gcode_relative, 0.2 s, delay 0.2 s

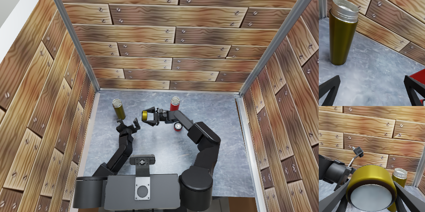R 466 16 267, -1 99 15, 99 -1 12, 67. L 471 120 184, 93 -5 -36, 11 -90 41, 100. Camera -93 -45 1311, 52 -3 -86, -3 -100 1

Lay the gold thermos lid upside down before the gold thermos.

T1 G91 G1 X-2.2 Y-3.7 Z-4.2 A6.3 B1.1 C-0.7 S26.0
T2 G91 G1 X-15.8 Y-14.2 Z18.4 A-6.4 B3.8 C-3.3 S99.5
